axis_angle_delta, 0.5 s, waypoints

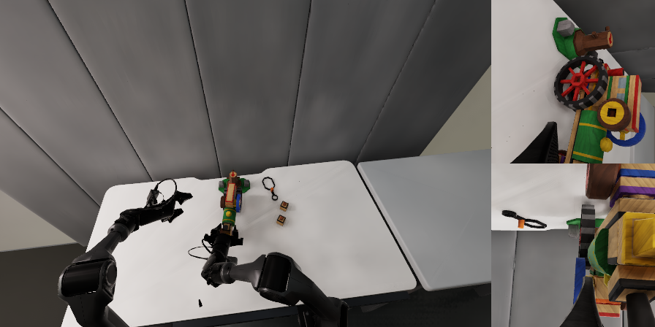R 347 9 128, 86 -20 -48, 22 98 0, 53. L 435 169 202, 55 -65 -53, 17 -54 83, 90. Camera -75 -47 1007, 65 -4 -76, -9 -100 -3

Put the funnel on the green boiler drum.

right position: 0.6 0.4 -0.1; rotation: 0.91 0.07 0.40 1.5; gripper: 5.4
left position: 0.0 0.0 0.0; rotation: -0.33 -0.90 0.30 0.1; gripper: 9.1
